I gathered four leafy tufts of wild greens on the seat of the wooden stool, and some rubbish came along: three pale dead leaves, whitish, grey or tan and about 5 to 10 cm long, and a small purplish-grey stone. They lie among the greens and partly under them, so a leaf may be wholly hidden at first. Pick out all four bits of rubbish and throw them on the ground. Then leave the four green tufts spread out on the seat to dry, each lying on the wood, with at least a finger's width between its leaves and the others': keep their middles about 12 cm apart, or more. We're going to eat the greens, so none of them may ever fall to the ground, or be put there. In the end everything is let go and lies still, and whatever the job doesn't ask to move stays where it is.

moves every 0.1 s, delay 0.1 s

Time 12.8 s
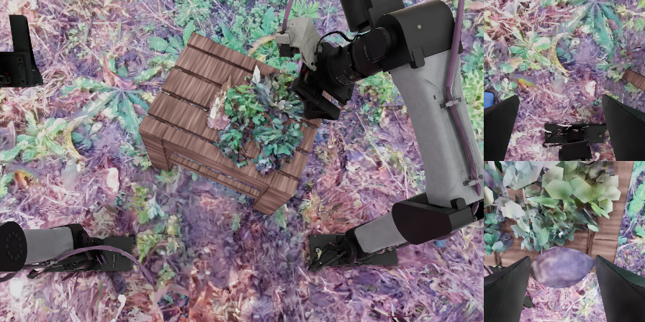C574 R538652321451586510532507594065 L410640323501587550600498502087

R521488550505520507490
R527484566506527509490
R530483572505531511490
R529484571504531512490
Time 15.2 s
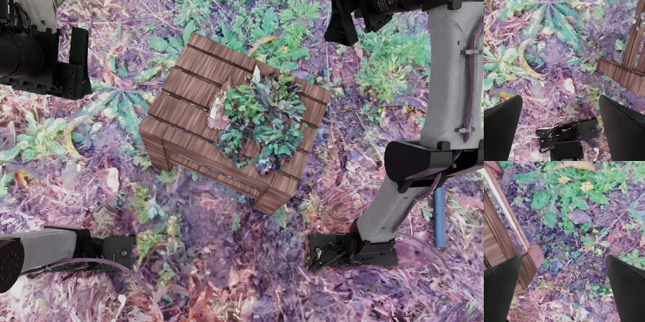C574 R552643358451575545573507568087 L437638320516585550597496475081

L583488488506519497500
L584486492507518497500
L585486493506518498500
L586486492506519498500
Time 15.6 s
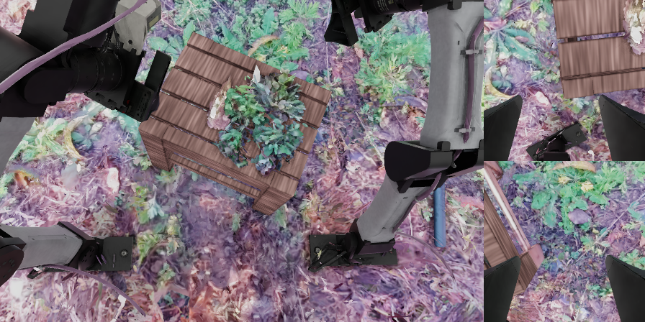C574 R552643358451575545573507568087 L467635316532583547586496449081

L586486492507520497500
L575487493506518497500
L566488494506516497500
L542490496504510498500
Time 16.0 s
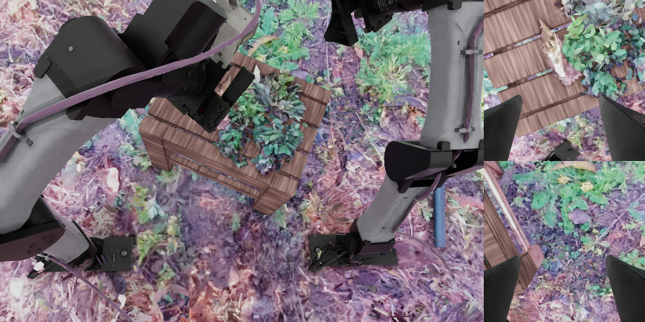C574 R552643358451575545573507568087 L495633314544579541571497430081

L523493497503507499500
L509494499503503499500
L504494499503503499500
L503495498503502500500
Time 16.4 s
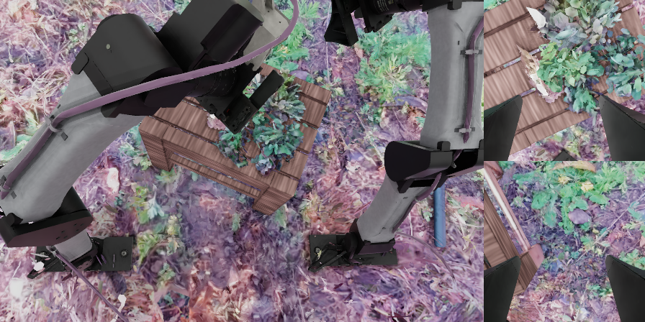C574 R552643358451575545573507568087 L503632313548579540567497426081

L502495499502502500500
L503495499502502500500
L503496499
L502499499
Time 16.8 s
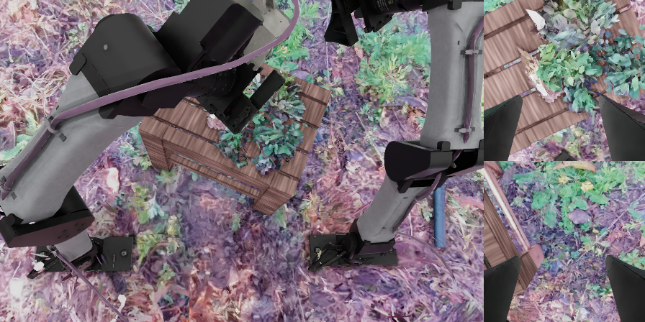C574 R552643358451575545573507568087 L504631313548578540566497425081

hold
hold
hold
hold
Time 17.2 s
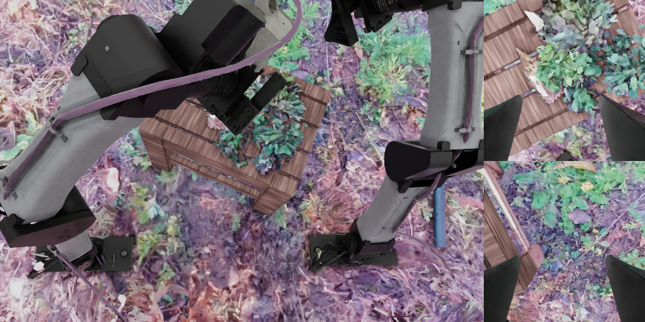C574 R552643358451575545573507568087 L504631313548578540565498424081

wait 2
L502505499500496501500
L503511499499491503500
L505528502494491508500
L506545507489491512500
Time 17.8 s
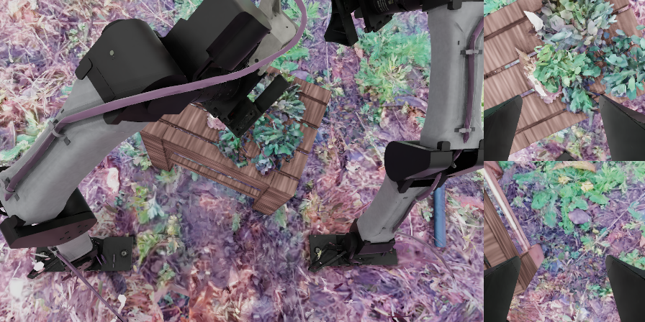C574 R552643358451575545573507568087 L505631312546579541567500426081

L508554510487493514500
L507551510487495512500
L504536508489496509500
L502525505490497507500
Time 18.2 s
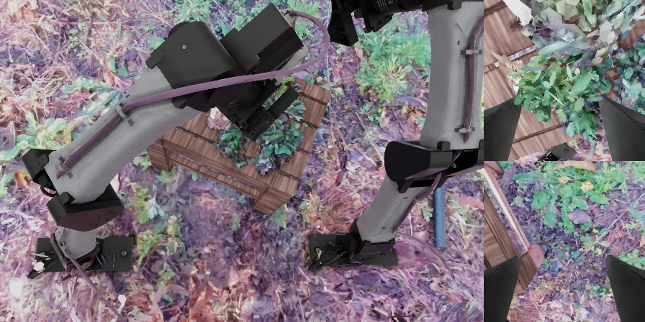C574 R552643358451575545573507568087 L507648314530590532569502428081

L502513505493497502500
L502506504496497499500
L500500502497497498460
L500499501498497497460
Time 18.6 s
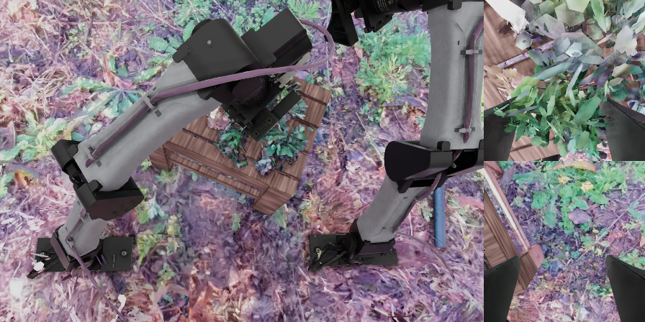C574 R552643358451575545573507568087 L508654315524593527570503428072

L500500502498497498460
L500502501497497498460
L499501501498498498460
L499501501498498499460
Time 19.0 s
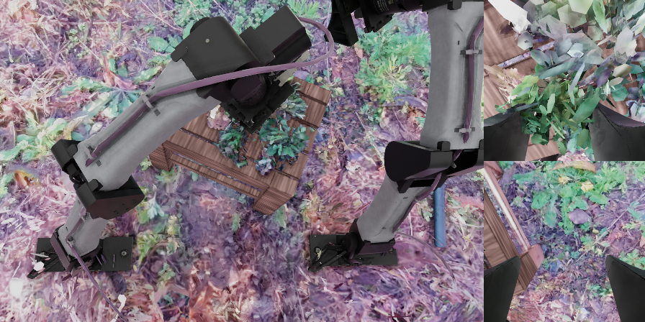C574 R552643358451575545573507568087 L508653315525593527571502429053

L500491500502499496490
L500481500506500493490
L499475499508500491490
L496469497509500491490
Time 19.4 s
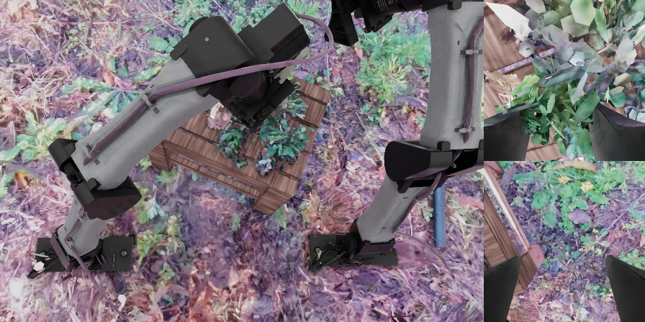C574 R552643358451575545573507568087 L509653316528592528572500430053

L495474497508500493490
L496483497505501496490
L496492498503500499490
L497495499
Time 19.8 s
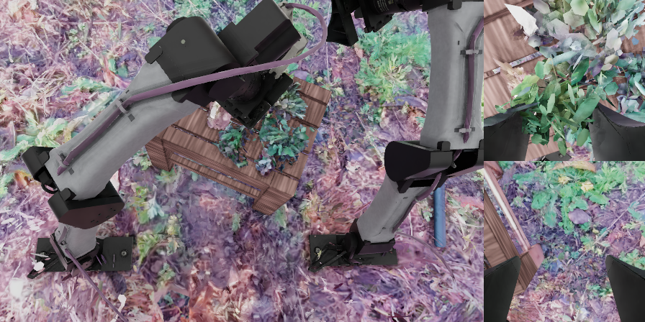C574 R552643358451575545573507568087 L509647316534588533572498430052

L497495499
L497494499
L497494500
L498493500
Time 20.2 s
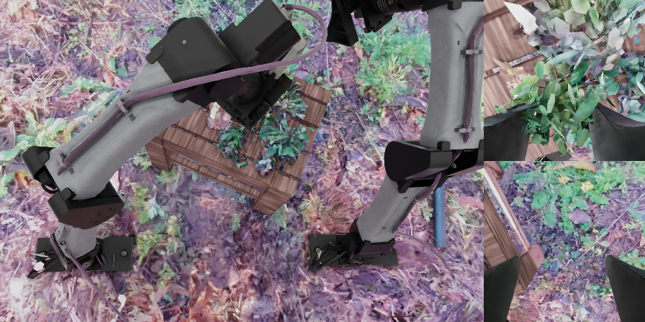C574 R552643358451575545573507568087 L508648316534588533572498431052

L498495500
L500498500
hold
hold
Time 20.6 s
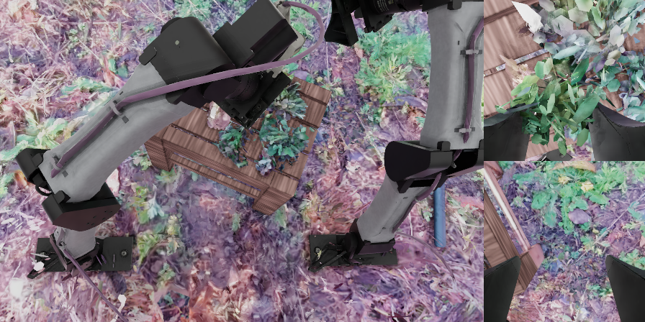C574 R552643358451575545573507568087 L507646316534587535572499431052

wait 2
L488497501499501502490
L474494503497501503490
L450490507496502504490
L433485511496502502490
L433492508496502503490
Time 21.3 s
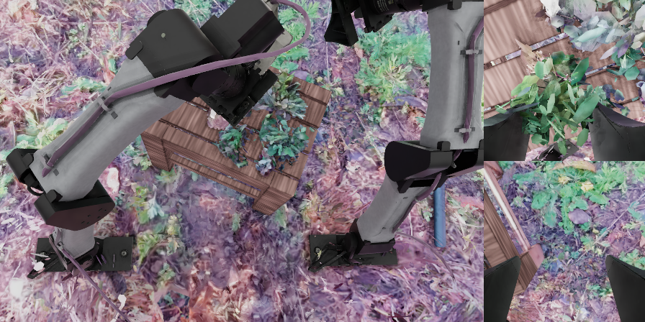C574 R552643358451575545573507568087 L498645317530589534573501432052

L445502503495504503490
L467518500493505505490
L483527500491505505490
L494527501493504503490
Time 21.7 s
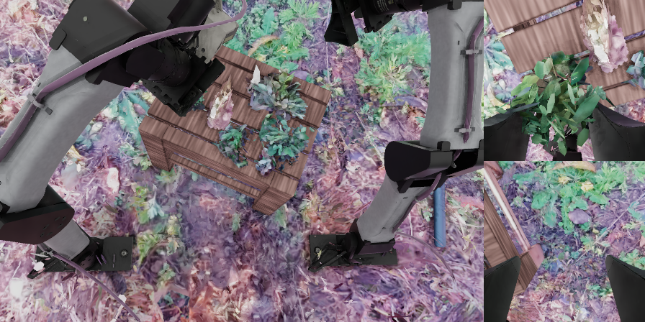C574 R552643358451575545573507568087 L480644318526591531573503432052

L497522500495503501490
L498512498497502499490
L498504498498502498490
L498501499498501498530
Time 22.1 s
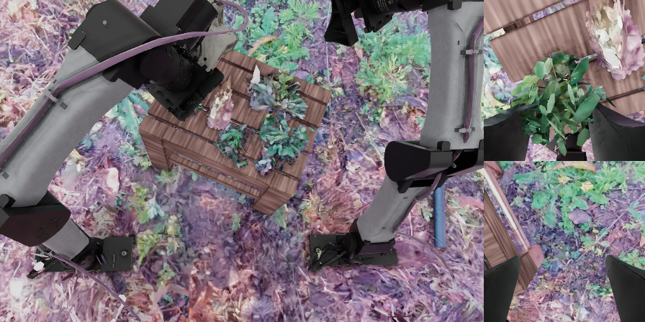C574 R552643358451575545573507568087 L479651319523593527572502430052

L498502499498501498530
L499503500497501499525
L499502500497501499500
hold
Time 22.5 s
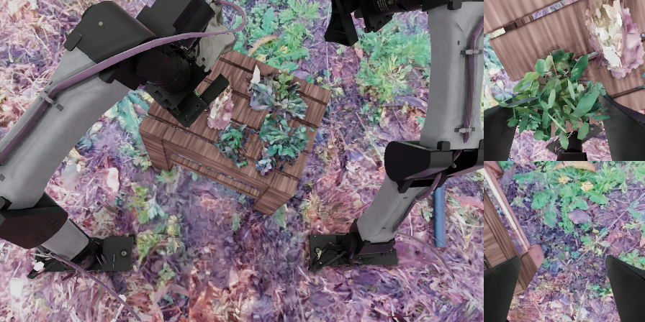C574 R552643358451575545573507568087 L479651319524593527571502430081

hold
hold
L497490497501500499500
L494478494503500497500
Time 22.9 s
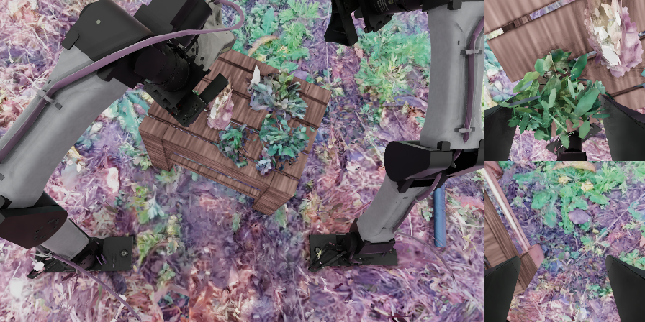C574 R552643358451575545573507568087 L479651318526593525571500429081

L494469495505500495500
L494465495506499494500
L496473497506499495500
L498483498504500496500
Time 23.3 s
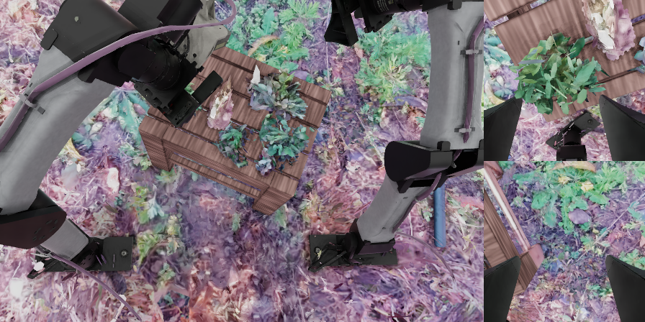C574 R552643358451575545573507568087 L477644316528592527571500429081

L499491500502500498500
L499494500
L500494500
L500495501
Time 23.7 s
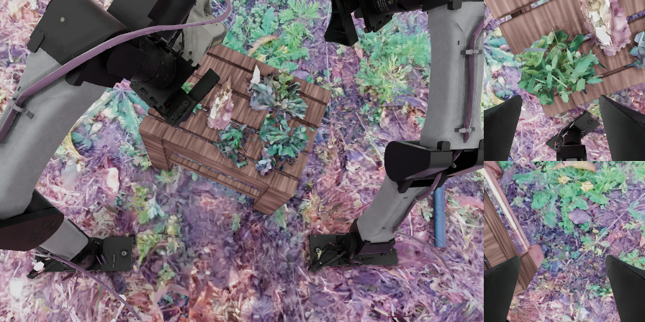C574 R552643358451575545573507568087 L477642316529591528571499429081

L500496501
L499497500
hold
hold
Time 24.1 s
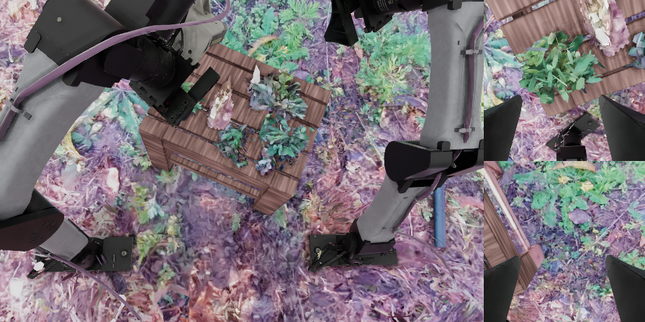C574 R552643358451575545573507568087 L477641316530591529571499429081

hold
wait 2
L497484498505499496500
L495469495509500491500
L500458494513496488500
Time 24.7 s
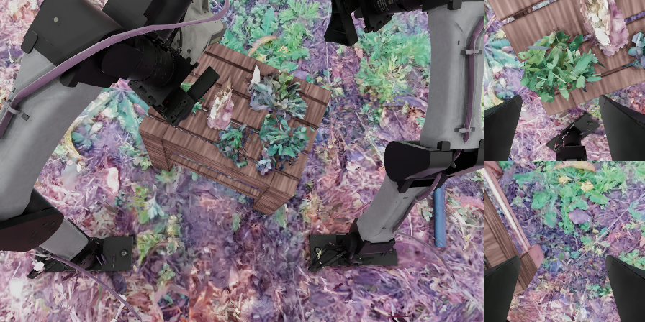C574 R552643358451575545573507568087 L476640316531590531571500429081

L507455494515492487500
L528474500515480490480
L547494505513470493480
L554511509509462497488
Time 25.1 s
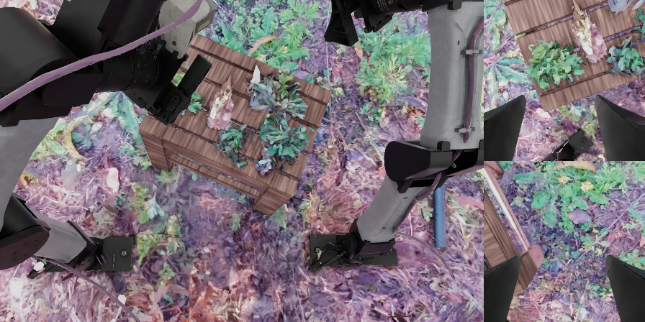C574 R552643358451575545573507568087 L481625313541577549575501434067

L554520516508456498500
L542519519508461499500
L527514516508468499500
L512504513507478498500
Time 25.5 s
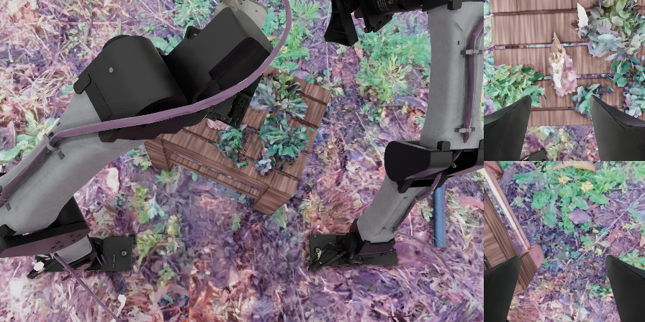C574 R552643358451575545573507568087 L498630315524574563592504461061

L506500509506486498500
L504503507504491499500
L505507504503495501500
L506508503502497502500
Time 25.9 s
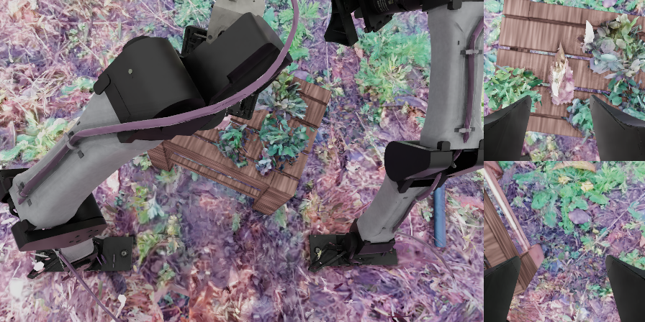C574 R552643358451575545573507568087 L498628317518570569596502473061

L505509502501497503500
L504507502501498503500
L504508502
L503505501
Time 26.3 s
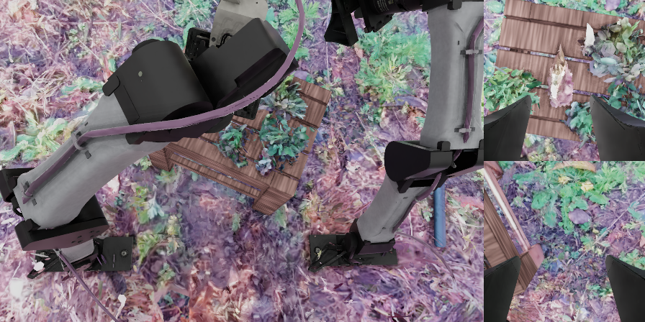C574 R552643358451575545573507568087 L499629318515569571597504476061

L501503500
L500502500
hold
hold
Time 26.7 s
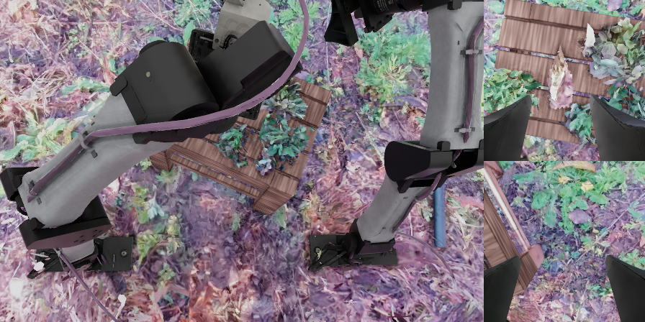C574 R552643358451575545573507568087 L500630318514569571597505476061

hold
L500517503496494501500
L499532507493487501500
L499551511487485503500
L500561515482486503500
L500555515481489501500
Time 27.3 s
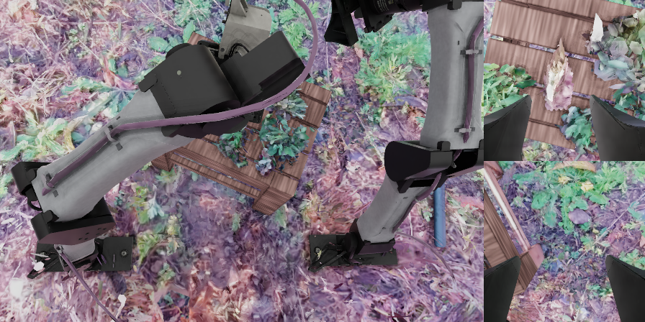C574 R552643358451575545573507568087 L500641319504575566599508485061

L502547511482494498500
L504532506487497496500
L504522503492499496500
L503516502495500496500
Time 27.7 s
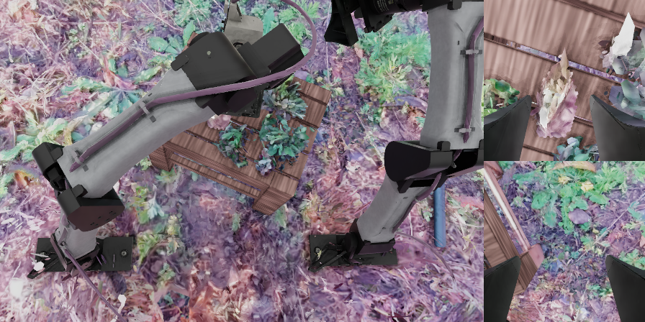C574 R552643358451575545573507568087 L499655323498584554599508491061

L501515502496500497500
L499515501496500499500
L499515501495500500500
L499515501495500500460
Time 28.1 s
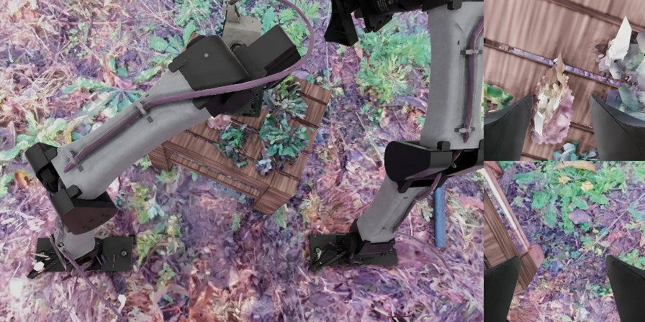C574 R552643358451575545573507568087 L500656324501584555600505491061

L500515501495500500460
L498515501495500501460
L498515500494500502464
L498514500495500502464
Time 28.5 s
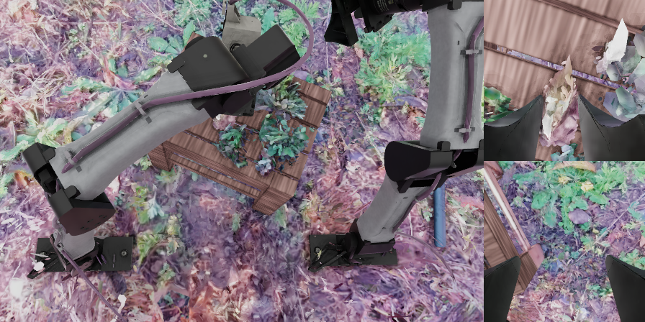C574 R552643358451575545573507568087 L500656324502583555600504491037

L498514501495500502464
L498502501497500502490
L498491501499500501490
L500482502501500500490
L502474503504500498490
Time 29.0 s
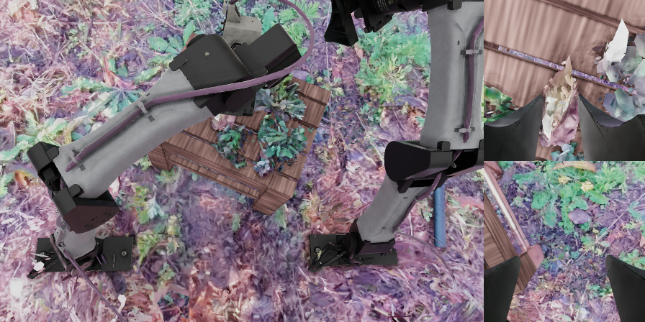C574 R552643358451575545573507568087 L500656323499584553599506491036

L502475503505500497490
L501480505505500496490
L500487504504499497490
L500490504504499498490
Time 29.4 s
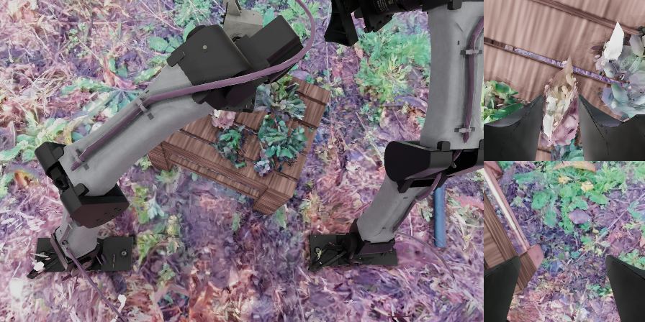C574 R552643358451575545573507568087 L500652324499584554599506491036

L500490504504499498490
L500490504504500498490
L500490503503500498490
L500492502502500498490
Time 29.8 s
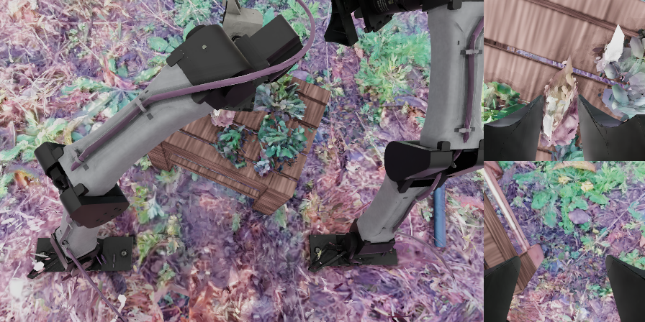C574 R552643358451575545573507568087 L499652324499583555599506492036

L500494501
L499498500
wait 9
L498490512504503499490
L497481524508506498490
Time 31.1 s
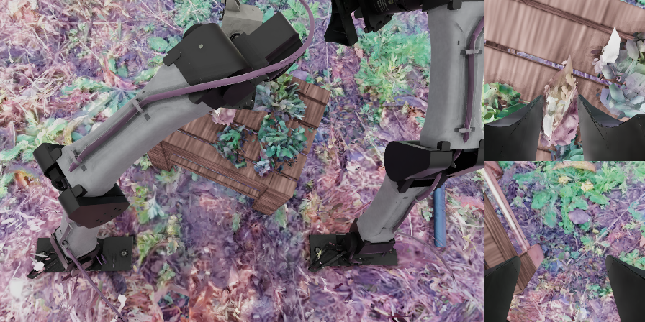C574 R552643358451575545573507568087 L500650325501582557600505492035

L485473542511512497490
L470468556513516496490
L449478556507521500490
L440493549501525503490
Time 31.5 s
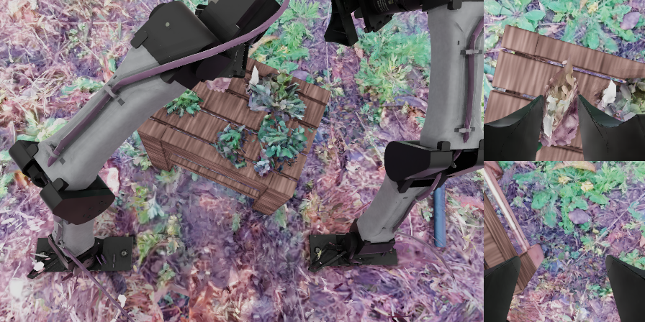C574 R552643358451575545573507568087 L495642341511572568599499485035

L442507545497530505490
L448514543495533504490
L457514539495533502490
L465511538496533499490
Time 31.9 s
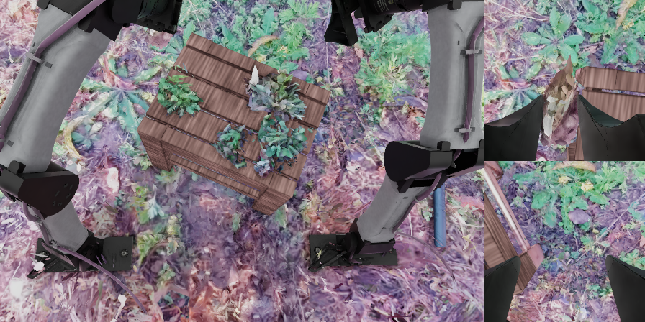C574 R552643358451575545573507568087 L469640359519572566595503468035

L483511529496528498490
L496512519496523498490
L507509508498516497525
L512505503499511497525
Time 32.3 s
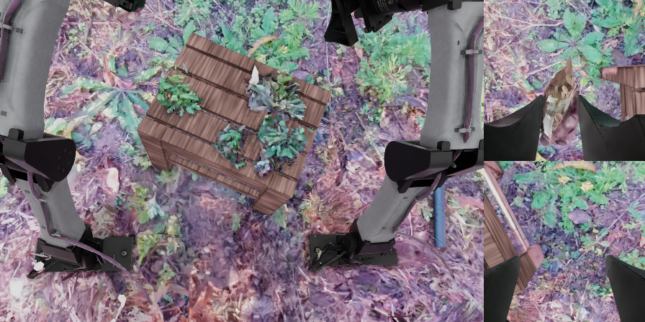C574 R552643358451575545573507568087 L457642368531575559587503451036

L511505500498507497522
L509505501498505497500
L509505501498504497500
L509506501498504497500
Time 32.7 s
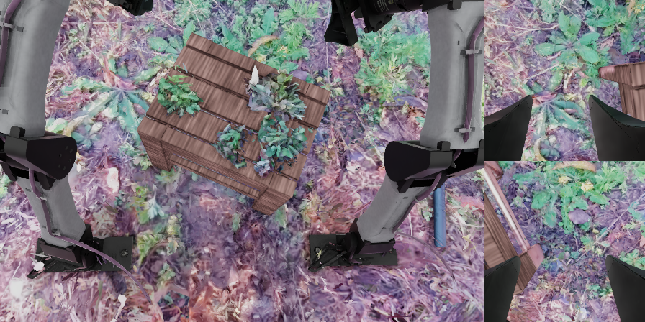C574 R552643358451575545573507568087 L458641368534574558584503446059

L507506502498503498500
L504506502498502498500
L502504501
hold
